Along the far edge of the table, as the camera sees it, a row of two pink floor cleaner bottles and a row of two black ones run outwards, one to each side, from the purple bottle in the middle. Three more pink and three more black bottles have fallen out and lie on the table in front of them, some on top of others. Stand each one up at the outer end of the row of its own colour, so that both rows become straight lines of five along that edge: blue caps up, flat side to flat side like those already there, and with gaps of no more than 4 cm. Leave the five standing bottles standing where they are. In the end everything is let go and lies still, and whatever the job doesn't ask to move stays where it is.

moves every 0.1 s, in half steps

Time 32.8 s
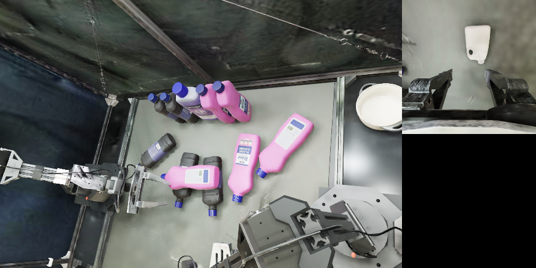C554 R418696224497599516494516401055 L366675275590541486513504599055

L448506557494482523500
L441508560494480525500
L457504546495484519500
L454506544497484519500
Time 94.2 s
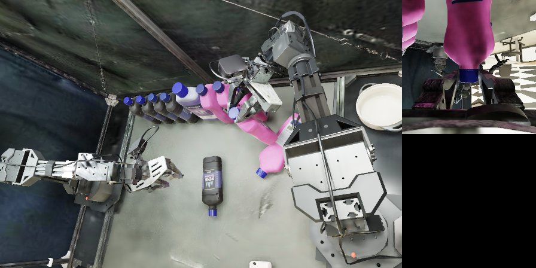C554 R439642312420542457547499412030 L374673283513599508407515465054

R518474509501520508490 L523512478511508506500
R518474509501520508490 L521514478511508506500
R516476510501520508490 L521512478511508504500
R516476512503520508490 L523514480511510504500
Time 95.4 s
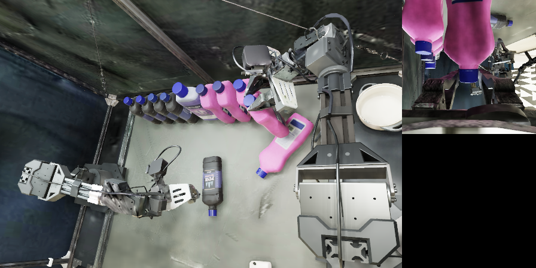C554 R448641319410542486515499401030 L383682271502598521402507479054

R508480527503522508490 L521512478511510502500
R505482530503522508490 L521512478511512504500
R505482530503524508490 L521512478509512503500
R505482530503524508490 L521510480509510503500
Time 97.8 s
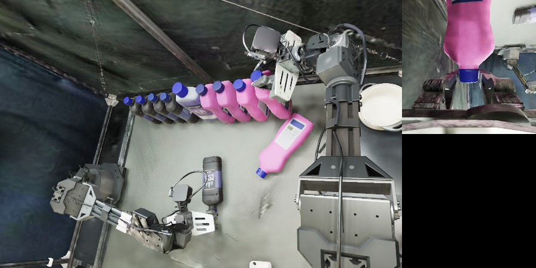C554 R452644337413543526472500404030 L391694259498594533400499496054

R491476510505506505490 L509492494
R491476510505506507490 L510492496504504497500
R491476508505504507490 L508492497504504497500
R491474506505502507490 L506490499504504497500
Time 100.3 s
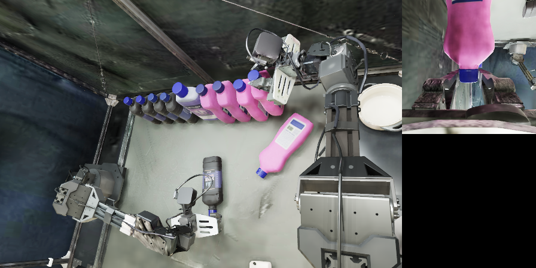C554 R450645338411534531468503405030 L393698258501594534400500501054

R504534497494502501490 L498514514
R504534497494502501490 L499516516
R504532497494502501490 L499516516
R504530497494502501490 L498514514
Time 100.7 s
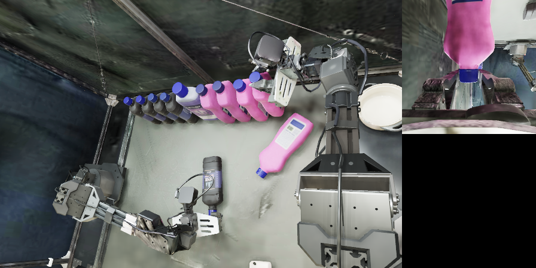C554 R450647338411534531468503405030 L393700259501594534400500501054

R504526497494502501490 L500512514
R504526497494502501490 L498512514
R504528497494502501490 L498514512
R503530495494502501490 L498516514
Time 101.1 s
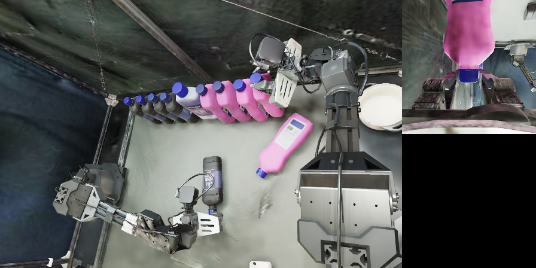C554 R450649338411533532467503406030 L393700259501594534400501501054

R504532497492502501490 L498518514
R503532495494500501490 L498518514
R503530495494500501490 L497520517
R503530495494502499490 L498520514
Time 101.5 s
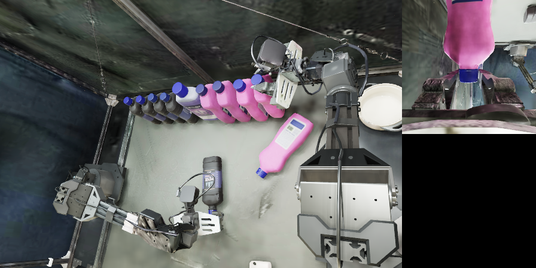C554 R450651339411533532467503406030 L393701259501594534400501501054

R505528495494502499490 L496520515
R503526495494502501490 L496518515
R503522493494500501490 L496518515
R503520493492500501490 L496516513
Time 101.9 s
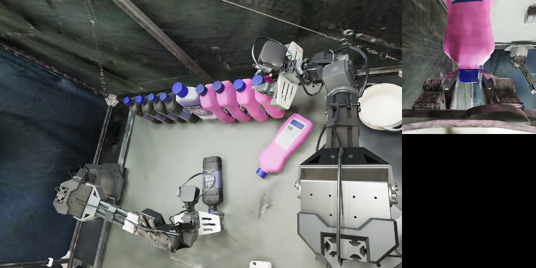C554 R450652339411533532467503406030 L393702260501594534400501501054

R503520493492500499490 L496516513
R505518495494500499490 L496514513
R503518495494500499490 L498514512
R503516495 L498512511
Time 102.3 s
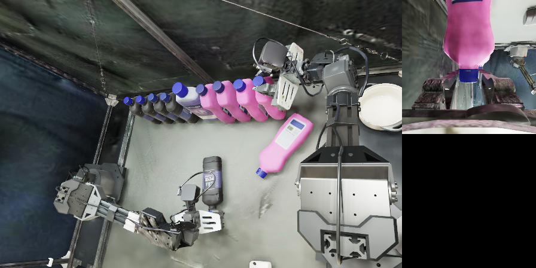C554 R450653338411534532467502406030 L393703261500594534400501500054

R503510495 L499510504
R501506496 L498504500
hold
hold
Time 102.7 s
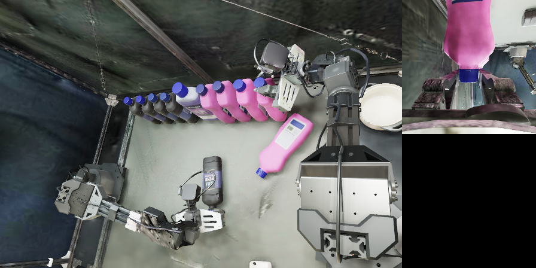C554 R450654338411534531467501406030 L393704261500594534400500499054

hold
hold
R500500500500500500525 L500500500500500500460
R500500500500500500525 L500500500500500500460
R500500500500500500521 L500500500500498500460
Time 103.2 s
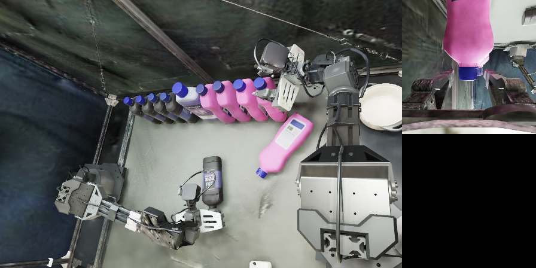C554 R450654338411534531467501406052 L393704261500594535400500499026

L500500500500500500475
L500500500500500500475
L500500500500500500475
hold
R500498500 L500488500492500499490
R500496500502500498500 L500478502484498501490
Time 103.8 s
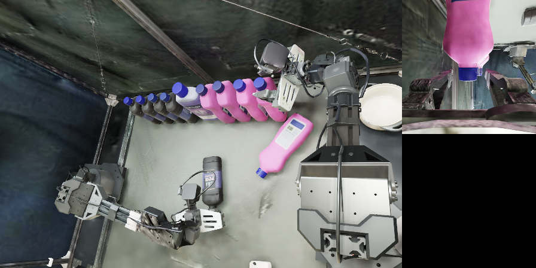C554 R450654338411534531467501406054 L392704261499594533400500498026

R498492500 L500466500478498500490
R498490502503498495500 L502456502475498498490
R498488500505496495500 L505448503475498496490
R498486500505496495500 L507440505475498494490
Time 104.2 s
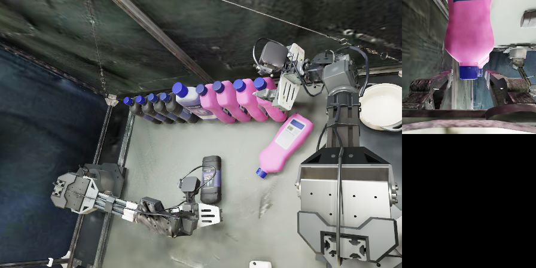C554 R451653338412536531467502405054 L391701262497598521400497498026

R496484501505496495500 L507440505477498494490
R494484499505496493500 L509440507476498492490
R491484497505494493500 L510440509474498492490
R491484495507494493500 L510440511475498494490
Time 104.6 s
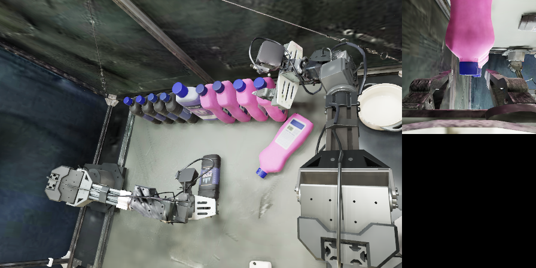C554 R451652338413539530469505405054 L392695263497600508400497497026

R491482495507494493500 L510440511475498494490
R491482495507494491500 L508440511477496494490
R491484493507494491500 L510438511476496492490
R491484493507494491500 L510438513474496492490
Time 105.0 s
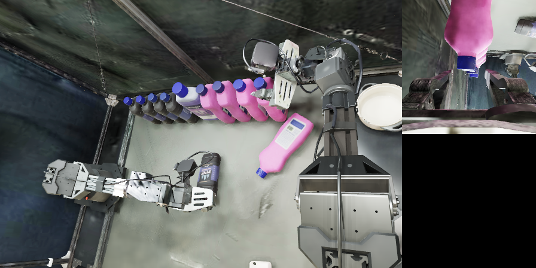C554 R450650337414542529472509404054 L392690265497600494400496496025

R491484493507494491500 L510438513474496492490
R490486491506492489500 L508440515474494492490
R490486489506492489500 L510440515476494492490
R490486489506492489500 L508442515476494492490
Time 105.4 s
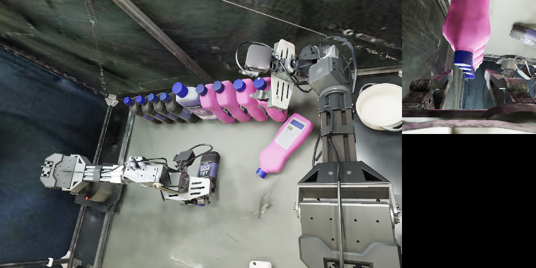C554 R449649335416547527477512404054 L393685267498598481400496493025

R488488490506492489500 L508442515474496492490
R488488488506492487500 L508442515474494492490
R490490487508492487500 L511442516474494490490
R490488487508492487500 L511440516474494490490
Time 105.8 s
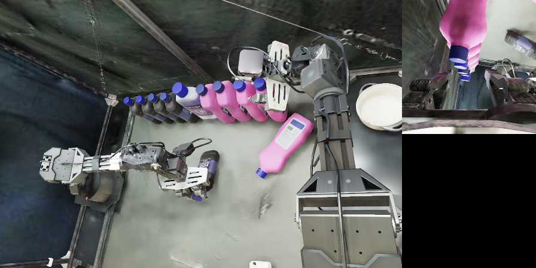C554 R448648332418553524482517403054 L393680270499595468401496491025

R492490487506494487500 L509442519474494490490
R490492485506494487500 L509444519474494490490
R490494485506492485500 L509444519474492490490
R490496485506492485500 L507444519474492490490
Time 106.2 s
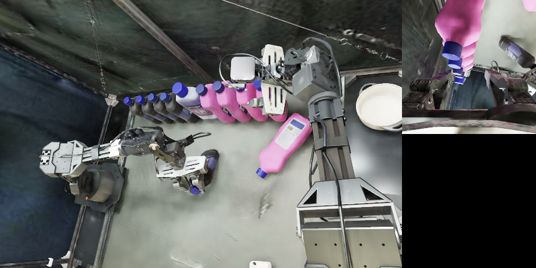C554 R447648329422559522487520403054 L394675274502589455401496487025

R490496485506492485500 L505446519474494488490
R491498483506492485500 L503446520474494488490
R491498483506492485500 L503448520472494490490
R491498483506492485500 L503452520472494490490
